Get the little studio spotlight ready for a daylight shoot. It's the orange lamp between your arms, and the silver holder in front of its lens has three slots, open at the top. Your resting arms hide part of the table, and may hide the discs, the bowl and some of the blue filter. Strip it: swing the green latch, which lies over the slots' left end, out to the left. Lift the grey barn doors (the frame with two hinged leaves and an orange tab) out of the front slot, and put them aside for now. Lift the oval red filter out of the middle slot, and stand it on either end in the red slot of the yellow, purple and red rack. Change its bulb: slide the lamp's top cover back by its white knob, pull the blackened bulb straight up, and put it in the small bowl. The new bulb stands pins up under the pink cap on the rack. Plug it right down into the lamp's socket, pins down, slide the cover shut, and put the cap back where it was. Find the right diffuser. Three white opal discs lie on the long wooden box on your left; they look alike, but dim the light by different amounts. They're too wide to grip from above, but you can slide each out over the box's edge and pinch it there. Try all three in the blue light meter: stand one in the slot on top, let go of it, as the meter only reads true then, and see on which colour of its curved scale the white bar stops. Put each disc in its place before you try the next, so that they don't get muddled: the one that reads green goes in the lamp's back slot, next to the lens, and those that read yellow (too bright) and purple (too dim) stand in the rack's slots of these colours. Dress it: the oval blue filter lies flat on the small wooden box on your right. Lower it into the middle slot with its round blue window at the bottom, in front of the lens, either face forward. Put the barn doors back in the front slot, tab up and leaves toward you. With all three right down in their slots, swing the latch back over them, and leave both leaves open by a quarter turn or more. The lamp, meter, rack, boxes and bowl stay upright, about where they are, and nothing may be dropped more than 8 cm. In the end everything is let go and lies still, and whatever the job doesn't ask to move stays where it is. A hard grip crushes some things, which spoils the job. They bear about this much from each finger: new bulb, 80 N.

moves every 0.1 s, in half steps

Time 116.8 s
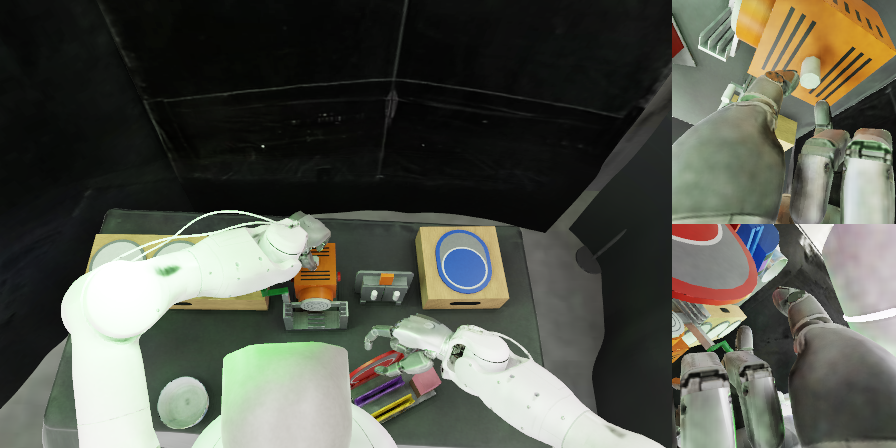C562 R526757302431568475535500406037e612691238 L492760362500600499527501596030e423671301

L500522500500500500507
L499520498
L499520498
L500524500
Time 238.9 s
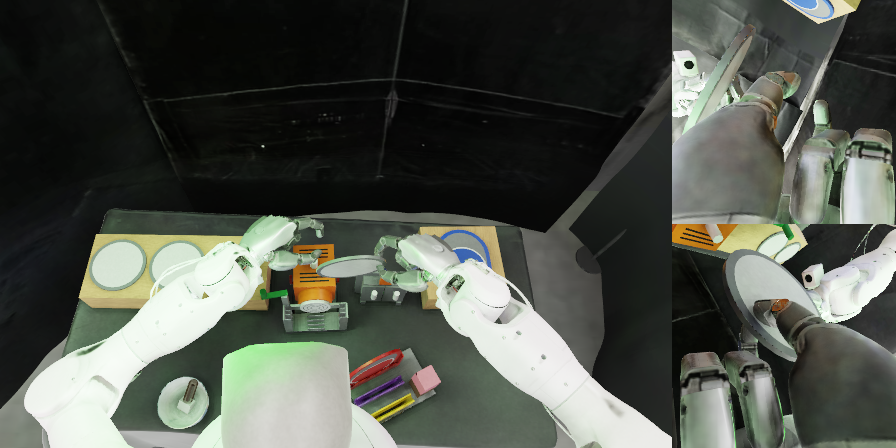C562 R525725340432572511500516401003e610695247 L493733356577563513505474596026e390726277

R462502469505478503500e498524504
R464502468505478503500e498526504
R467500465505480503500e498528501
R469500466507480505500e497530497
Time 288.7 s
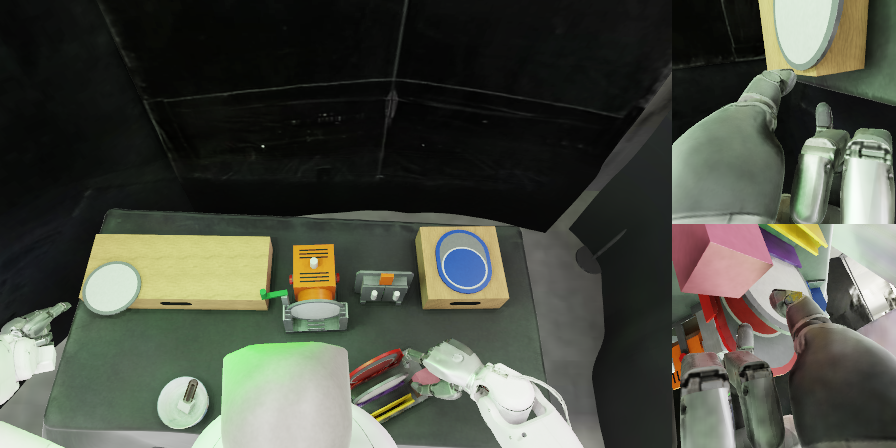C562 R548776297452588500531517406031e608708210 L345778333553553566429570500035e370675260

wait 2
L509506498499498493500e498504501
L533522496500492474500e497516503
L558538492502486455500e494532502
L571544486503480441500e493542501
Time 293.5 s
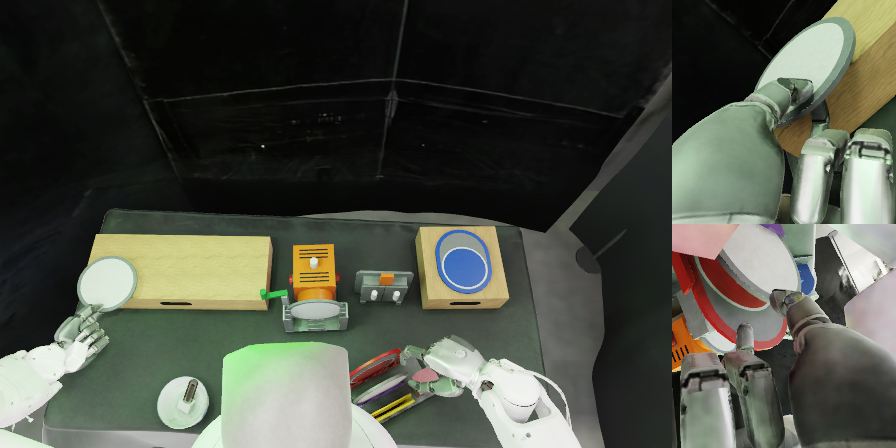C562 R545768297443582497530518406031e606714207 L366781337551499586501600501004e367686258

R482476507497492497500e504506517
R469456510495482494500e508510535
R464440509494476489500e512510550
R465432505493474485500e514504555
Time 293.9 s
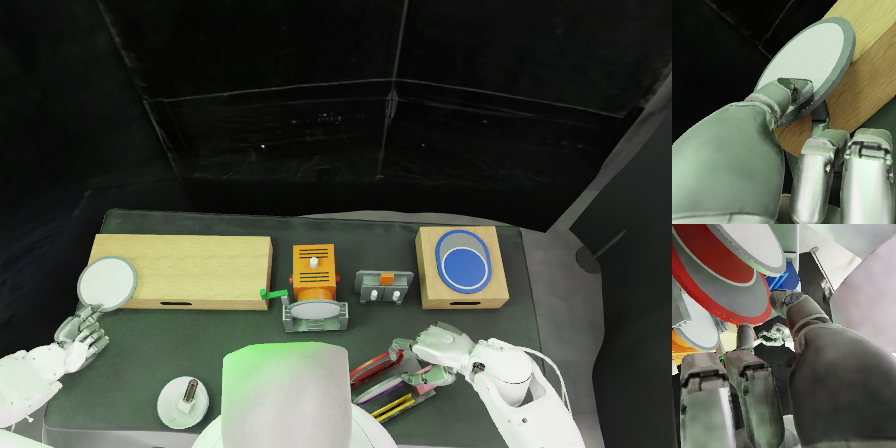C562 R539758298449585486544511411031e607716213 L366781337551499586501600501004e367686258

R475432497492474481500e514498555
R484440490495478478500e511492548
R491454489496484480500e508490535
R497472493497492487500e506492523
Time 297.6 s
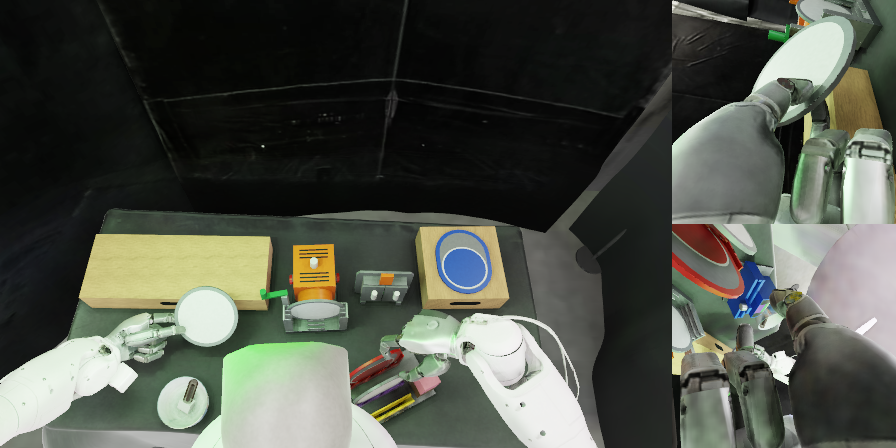C562 R535746296466591476557499418031e609714223 L420770321599510504489582556004e365689249

L554488484524534517499e502498512
L560488482526536520499e503496513
L565484481532540520499e503496513
L565482478536544519499e503498513
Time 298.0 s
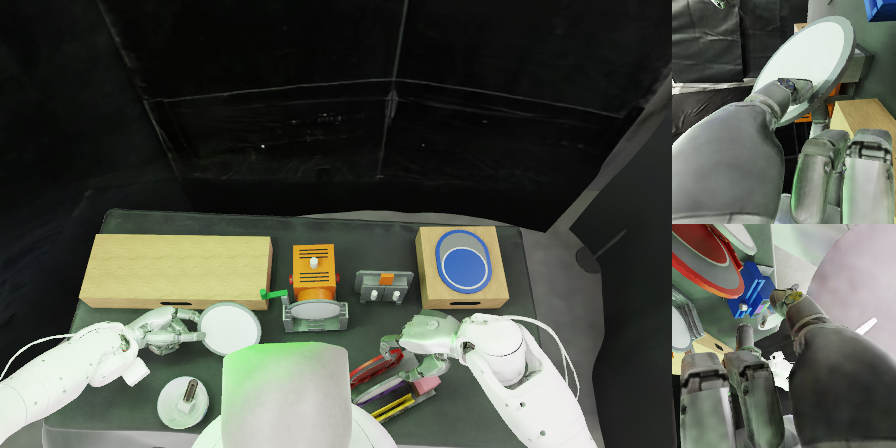C562 R535746296466591476557499418031e609714223 L433767317594527479498566575004e365688251

L564484477538544518499e504498515
L562482475541544518499e504496515
L559480475544544519499e503494513
L555480476544544516499e503496513
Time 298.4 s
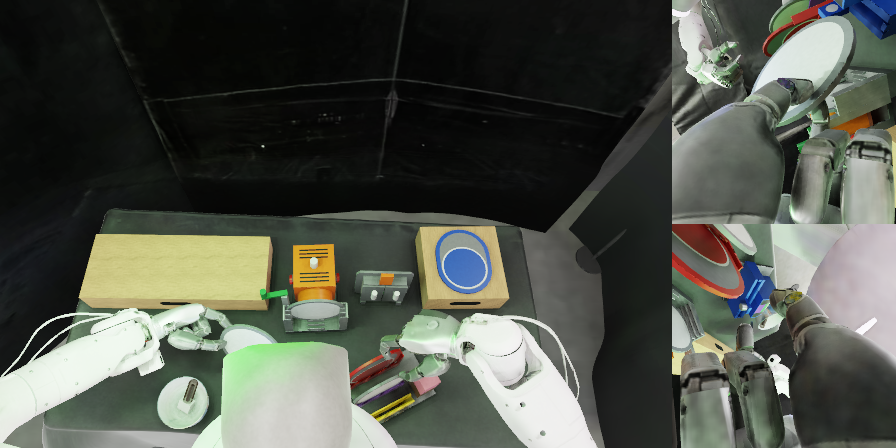C562 R535746296466591476557499418031e609714223 L445763312579549462518541589004e366688254

L551480477544542513499e504498515
L546482478543540512499e504498512
L542482479542538510499e504498512
L535486479538534508499e503498510
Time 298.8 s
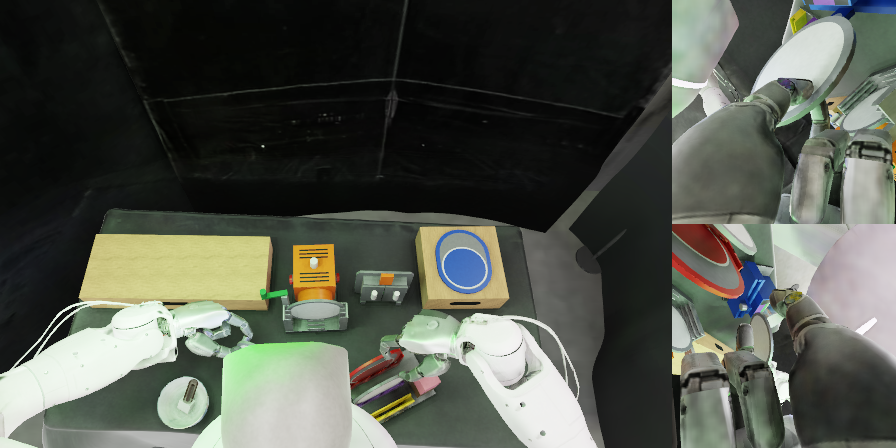C562 R535746296466591476557499418031e609714223 L455760308562568460542514589004e367687257

L530486483531528506499e503498510
L524490488525522505499e503498507
L516492492520518502499e502500506
L511494494511510501499e501500504
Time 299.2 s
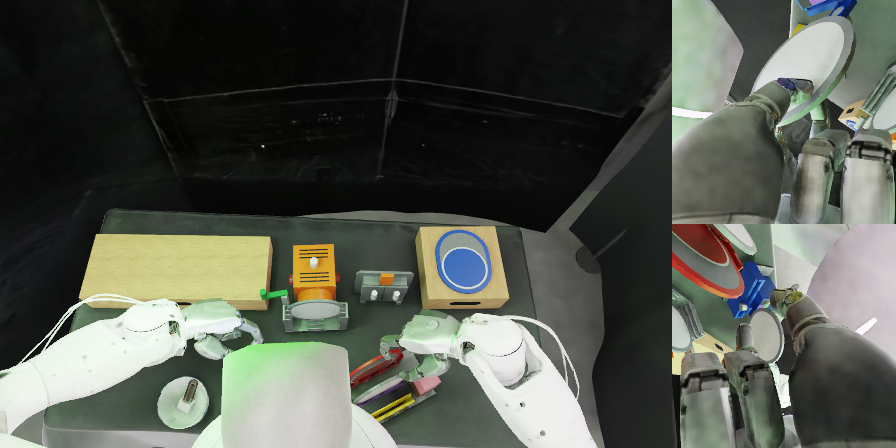C562 R535746296466591476557499418031e609714223 L459757306554576463555501583004e367687258

L505498496e500500500
hold
hold
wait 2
L497512500500498500499
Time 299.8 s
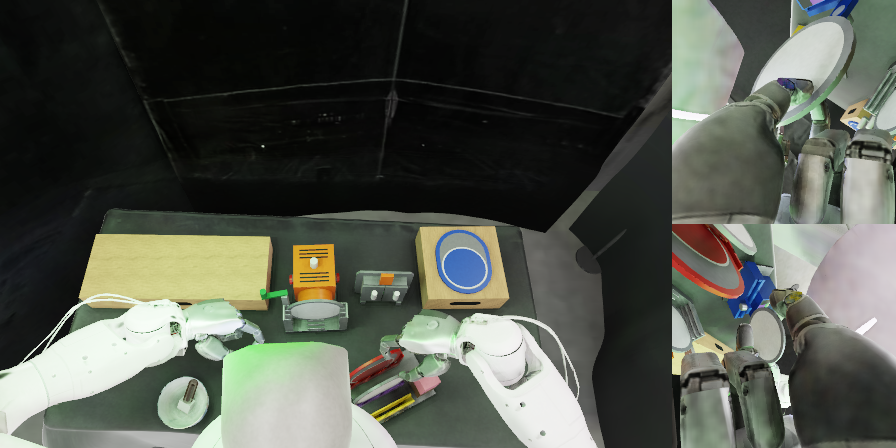C562 R535746296466591476557499418032e609714223 L460758305553577464556500583004e368687258

L493524498502494499499
L495520497
L499520498
L500524500
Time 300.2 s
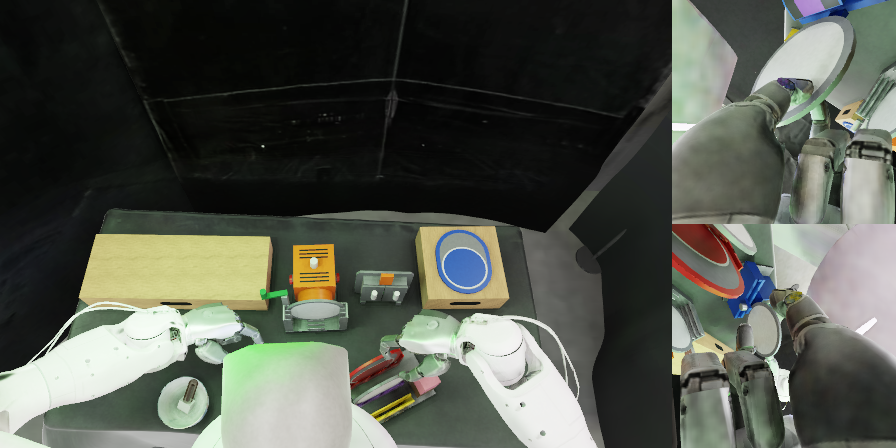C562 R535746296466591476557499418032e609714223 L459762305555577466554499584004e368688259

L500516500
L500514500
L500518500
L500518497
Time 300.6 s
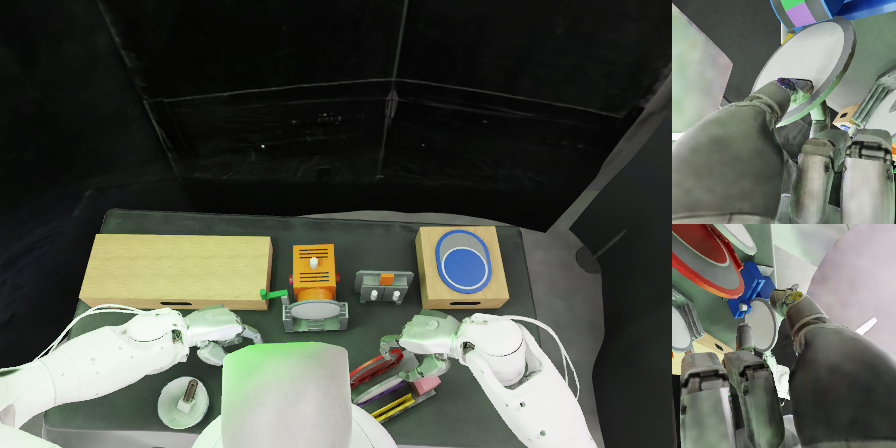C562 R535746296466591476557499418032e609714223 L459766305554577466554500584004e369688261

L500516497
L502516499
L502514499
L500512500
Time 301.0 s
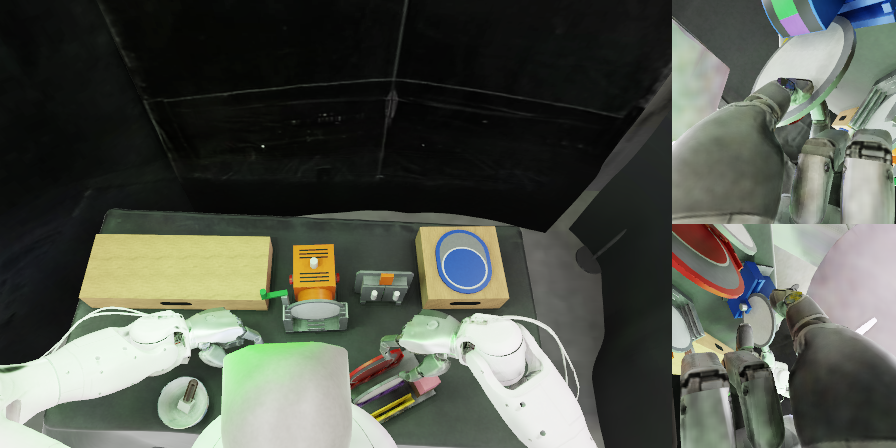C562 R535746296466591476557499418032e609714223 L459769305554577466554500584004e370689263

L500510500
L500510500
L500510500
L502510499
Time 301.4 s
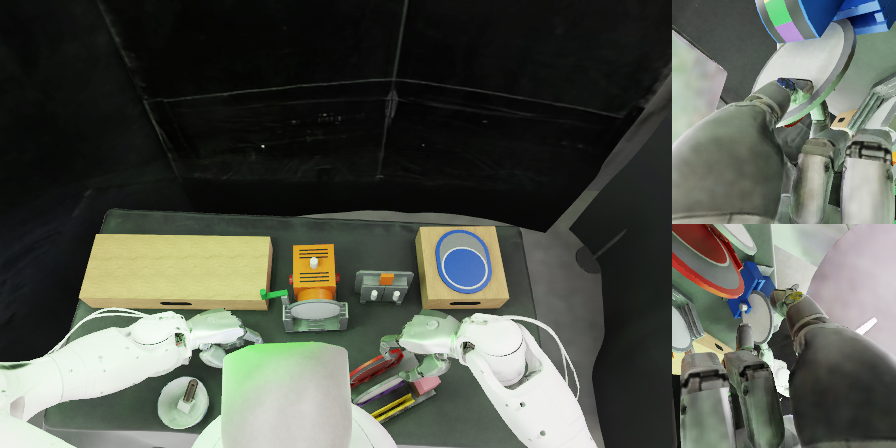C562 R535746296466591476557499418032e609714223 L459771305554577466554500584004e370690265

L502508499
L500506500
L500506500
L500506500
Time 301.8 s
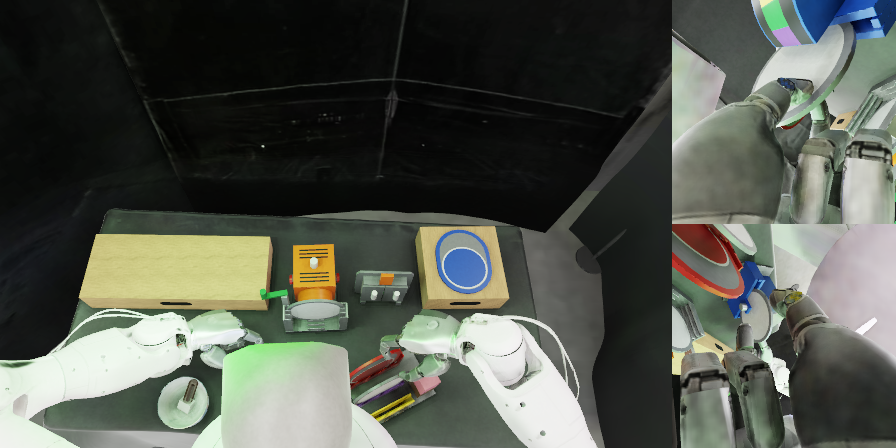C562 R535746296466591476557499418032e609714223 L459773305554577466554500584004e371690266

L500506500
L502506499
L502506499
L500506500
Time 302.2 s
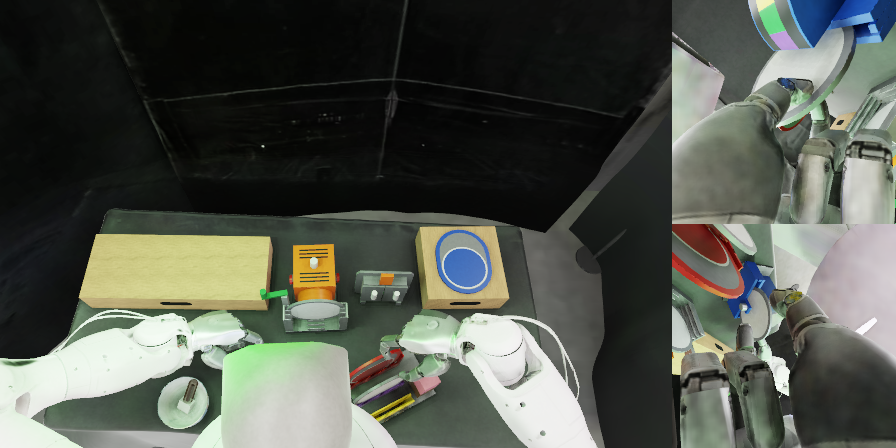C562 R535746296466591476557499418032e609714223 L459774305554577466554500584004e371690267

L500508500
L500508500
L500506500
hold
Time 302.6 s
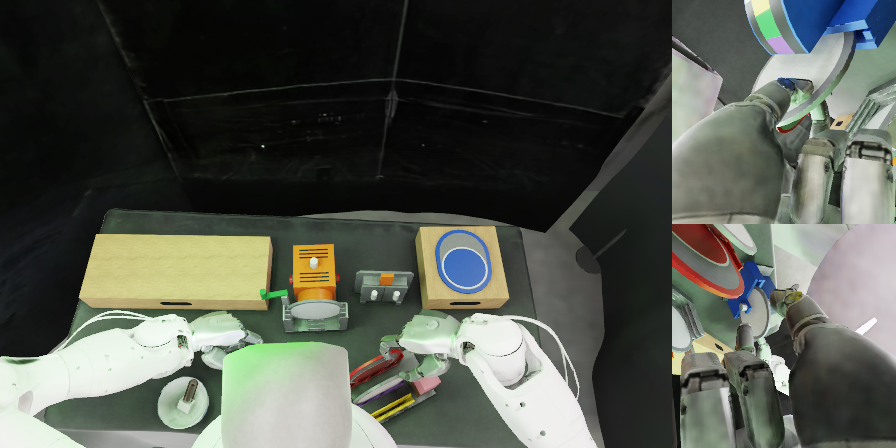C562 R535746296466591476557499418032e609714223 L459775305554577466554500584004e372691267

hold
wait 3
L500500500500500500532
L500500500500500500532
L499500498500500500521
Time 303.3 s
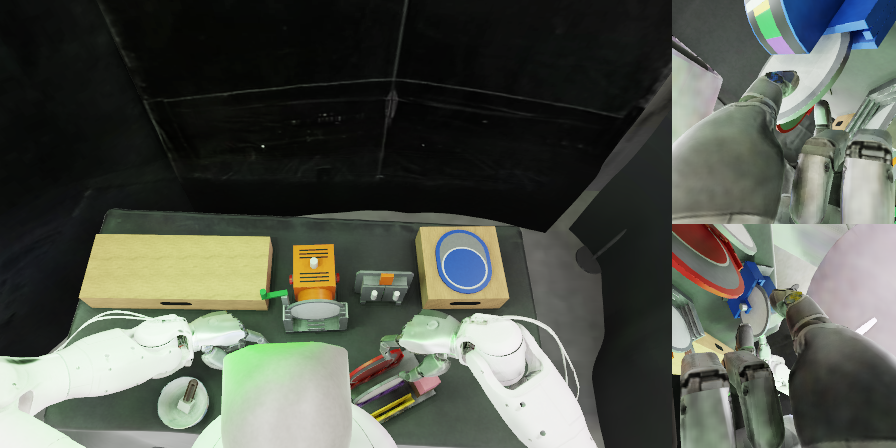C562 R535746296466591476557499418032e609714223 L459775305554577466554500584029e372691267

hold
hold
hold
hold
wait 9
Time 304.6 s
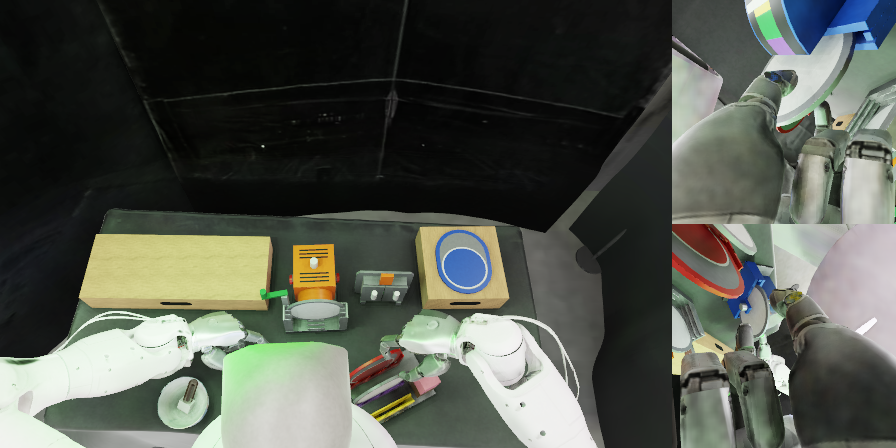C562 R535746296466591476557499418032e609714223 L459775305554577466554500584030e371691267

L500500500500500500468
L500500500500500500468
L500500500500500500493
hold
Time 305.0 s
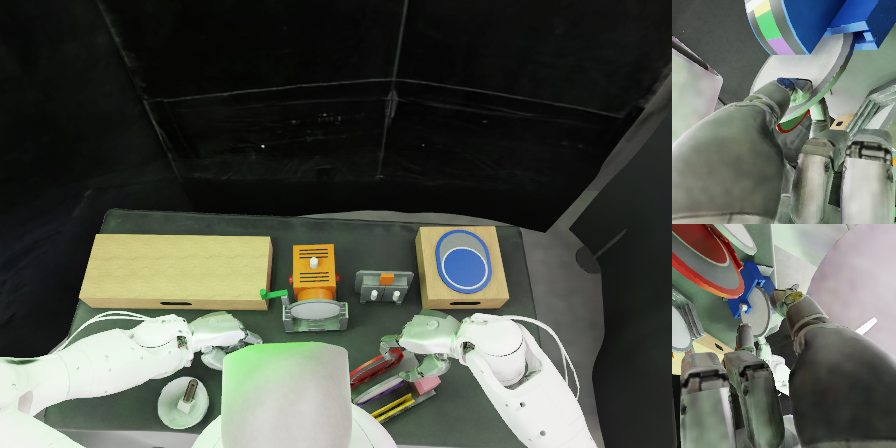C562 R535746296466591476557499418032e609714223 L459775305554577466554500584004e371691267

hold
hold
L500488500
L500476500
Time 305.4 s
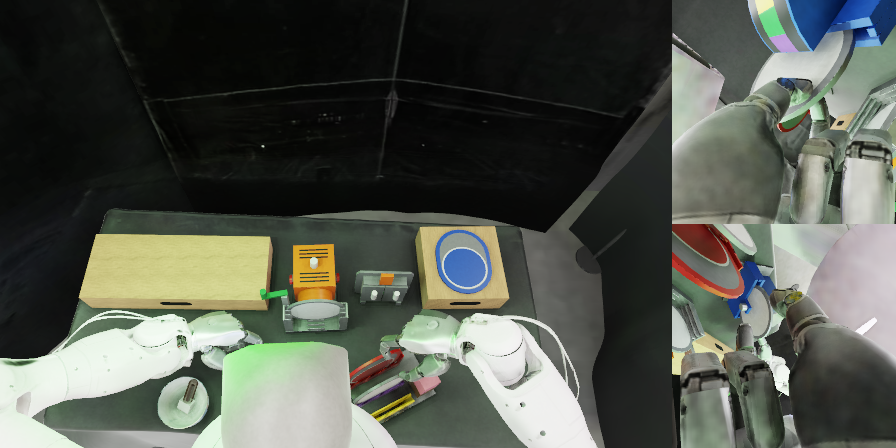C562 R535746296466591476557499418032e609714223 L459774305554576465554500584004e371690266

L501472502
L501472502
L500472503
L500472503
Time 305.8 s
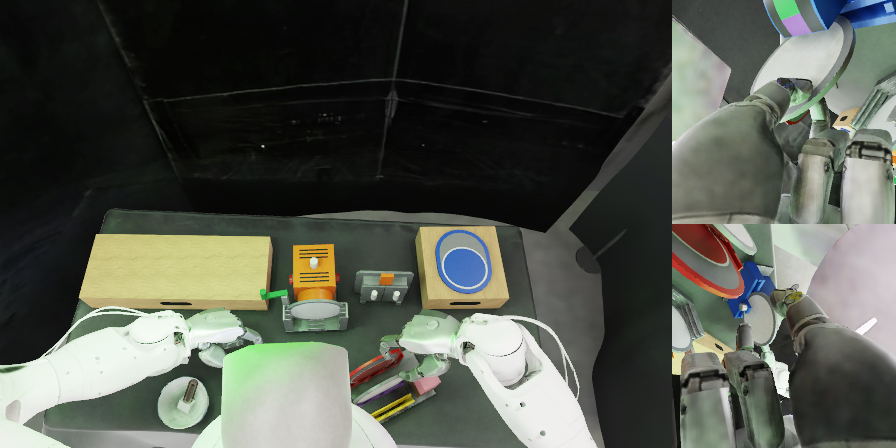C562 R535746296466591476557499418032e609714223 L459768305554576465554500584004e369689263

L498472501
L498484501
L500484503
L501476502
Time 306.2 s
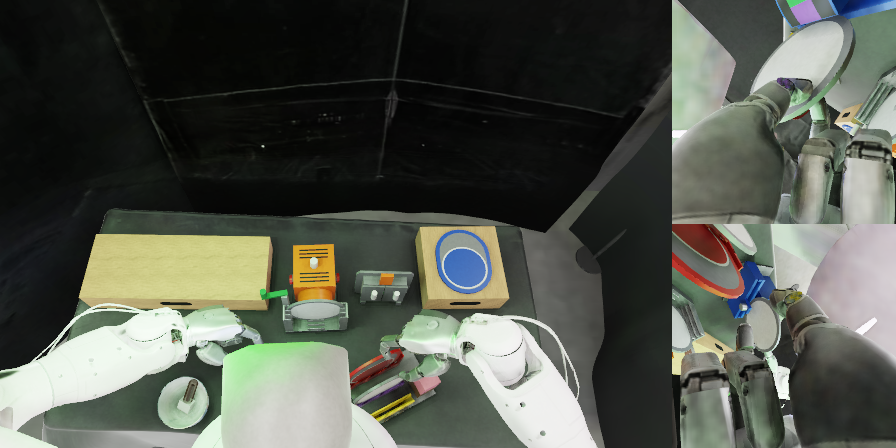C562 R535746296466591476557499418032e609714223 L459763305554576465554500584004e368688260

L500470503
L498470501
L498472501
L500472503
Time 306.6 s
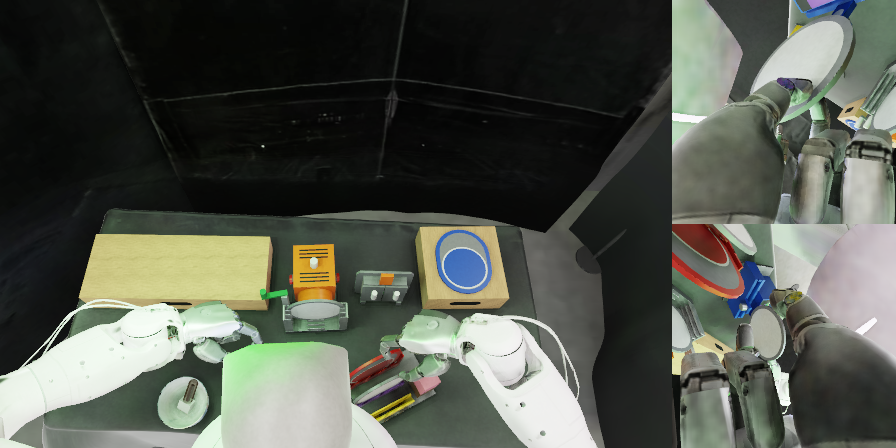C562 R535746296466591476557499418032e609714223 L459757305554577465554500584004e367687256

L501472502
L501484502
L500496503
hold
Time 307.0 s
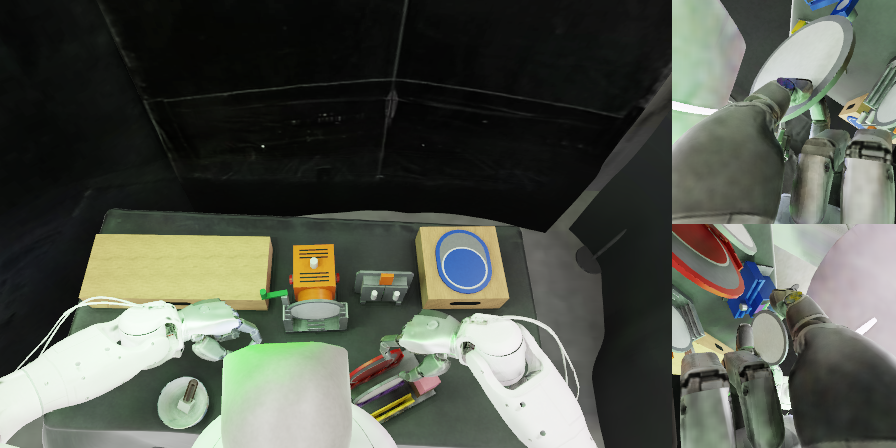C562 R535746296466591476557499418032e609714223 L459755305554577466554500584004e366687255

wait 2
L503462557512492496499e503492510
L506364673540474483499e512474531
L511268736560462469499e520460543
L508344637538478480499e514474527
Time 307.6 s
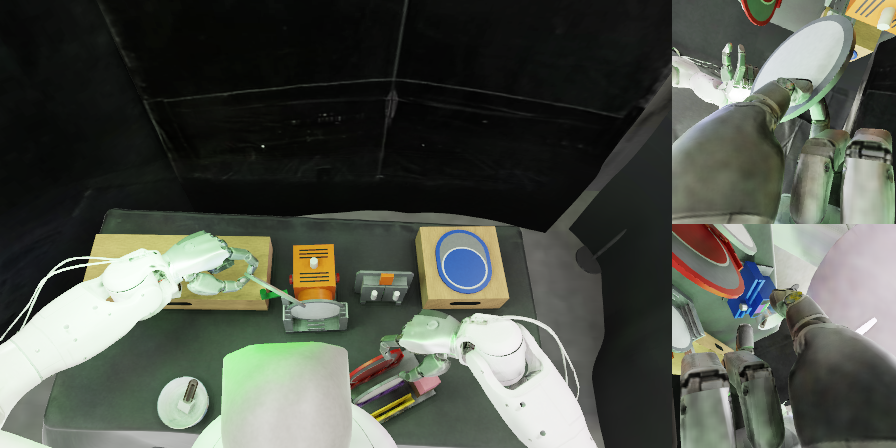C562 R535746296466591476557499418032e609714223 L460725337568573498536469588004e369682260

L506400570521488485499e510484515
L502442540512494490499e505490509
L502478512506498498499
hold
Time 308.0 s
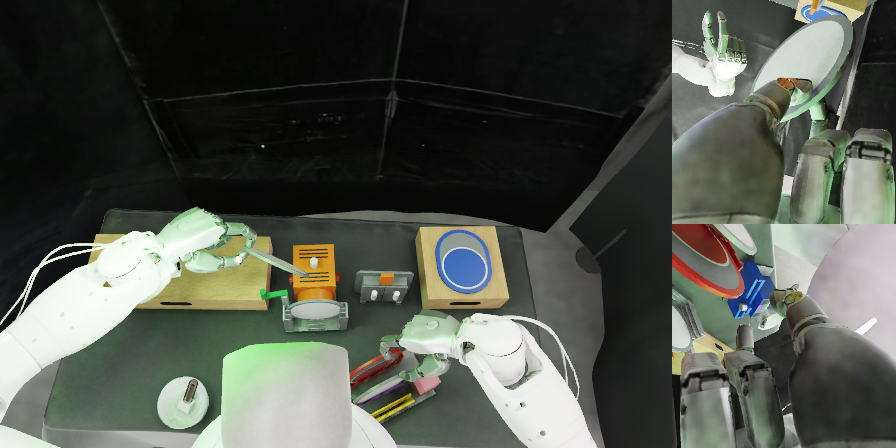C562 R535746296466591476557499418032e609714223 L461715344572569506530461587004e370680262

hold
hold
hold
R498500504e500498503
R491502515505504506500e500504503
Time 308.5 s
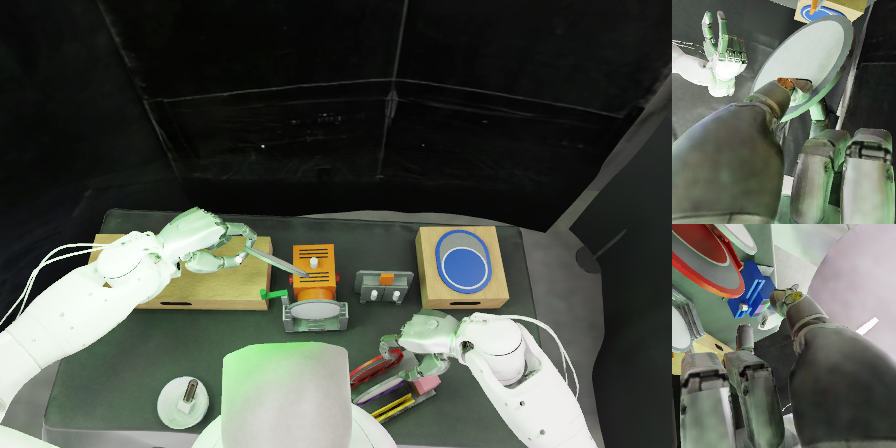C562 R535746296466591475557499418032e609714223 L461715344572569506530461587004e370680261

R483502527512508511500e496512501
R475504539515512516500e494522502
R466500551519516523500e491528505
R459496557521520526500e488534507
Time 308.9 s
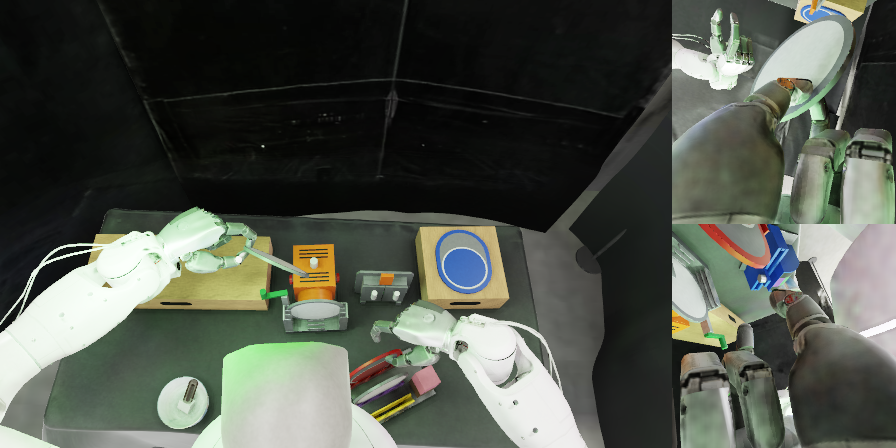C562 R529746306451587492546518413032e608719224 L460715344572569506530461587004e370680261

R452490562522522531500e486538511
R448484566522524536500e483542517
R446476567522528539500e481544521
R445468563520528540500e479542525
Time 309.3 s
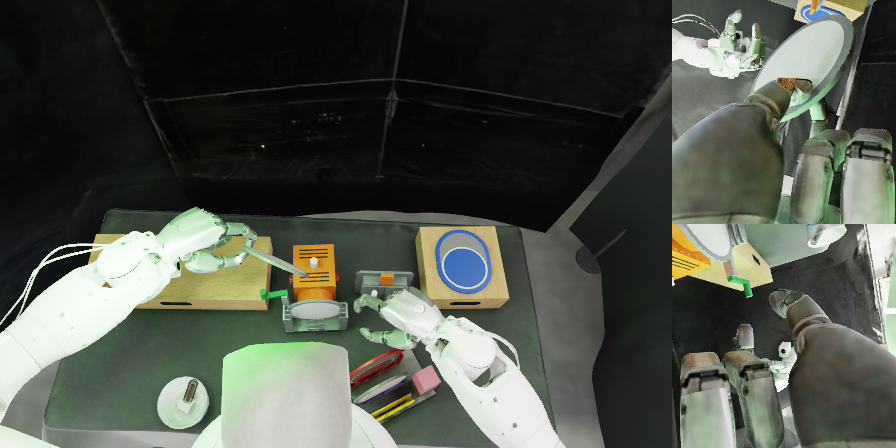C562 R517743320430570517521542412032e604728228 L460715344572569506530461587004e370680261

R444464558517528543500e476542530
R445462553512528544500e475540536
R447462543508524545500e475536539
R451464535504522543500e475532539
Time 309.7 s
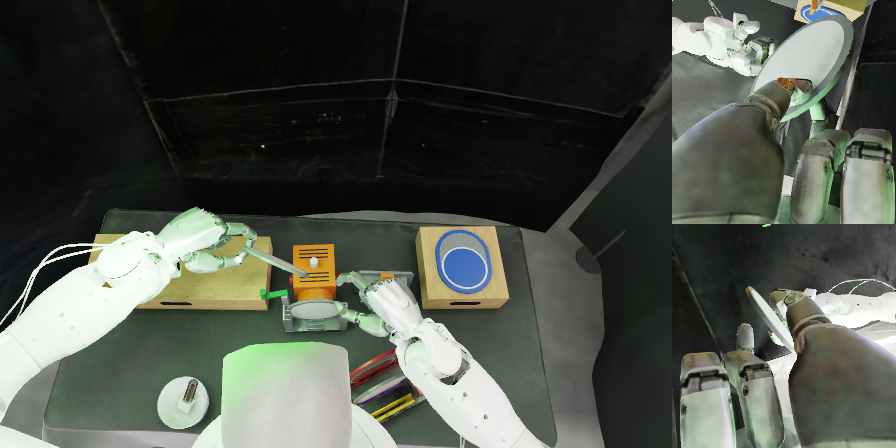C562 R506735330417542537488550415032e599736235 L460715344572569506530461587004e370680261

R456468528502520540500e475526539
R460472520499518537500e477522539
R464478513498514532500e478518536
R471484508497510528500e480514532
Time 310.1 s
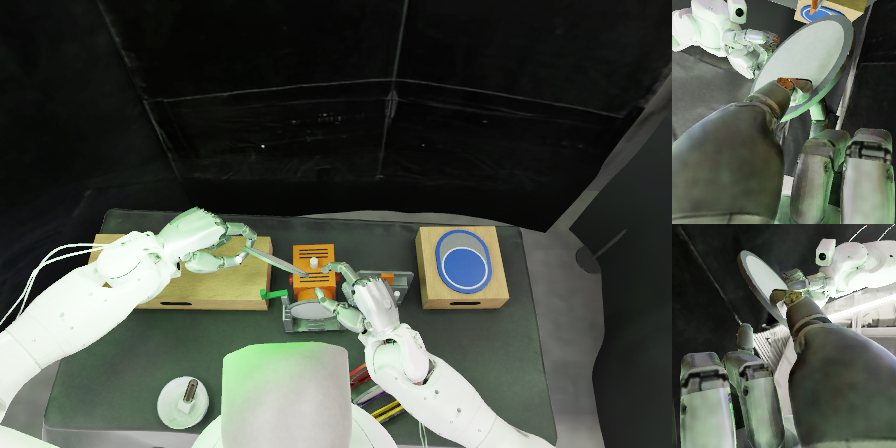C562 R498730334414520547465544417032e594740242 L460715344572569506530461587004e370680261

R478488505498508523500e486508527
R484492503497506515500e489506522
R490496500498504510500e492504512
R496498501e497502505
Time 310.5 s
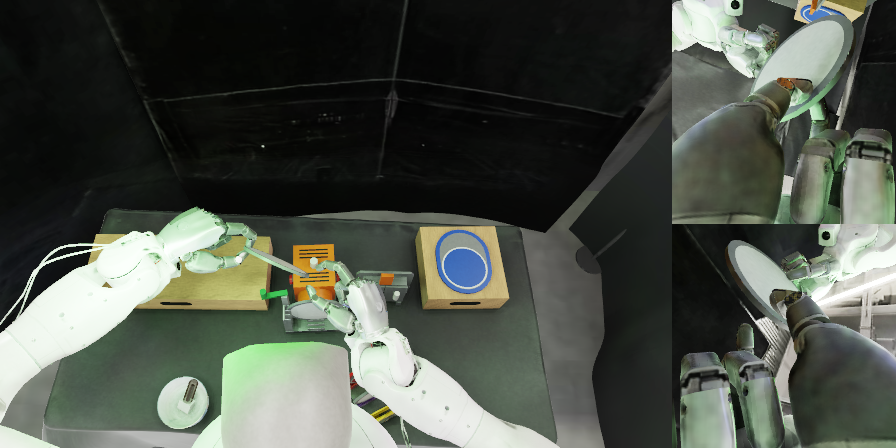C562 R494729334414512550458538418032e592741246 L460715344572569506530461587004e370680261

hold
hold
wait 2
R494498502
R488498504
